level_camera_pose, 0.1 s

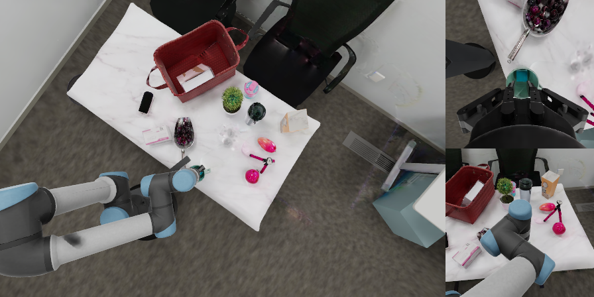R -130 1020 -80, 0 100 0, 78 0 63, 28. Camera 1154, 1 100 4, 100 -1 0
R468755230500600500578500563028

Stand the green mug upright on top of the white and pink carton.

R461751226505600502585495552028
